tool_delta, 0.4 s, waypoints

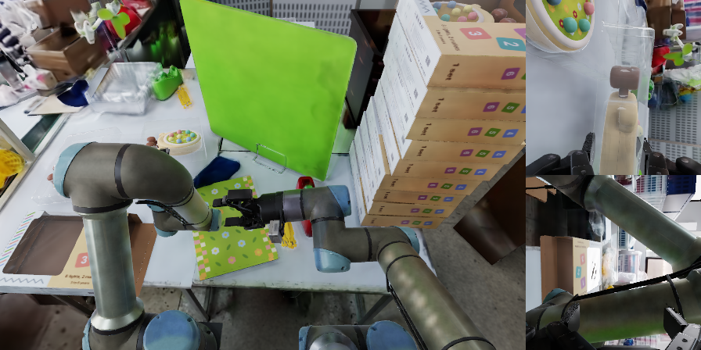R -127 657 405, -97 22 4, -22 -98 1, 88. L -389 860 789, -19 36 91, -4 -93 36, 45. Camera 997, -2 78 63, 100 2 0

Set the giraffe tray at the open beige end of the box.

R500500500500500500500 L501516492497500497460
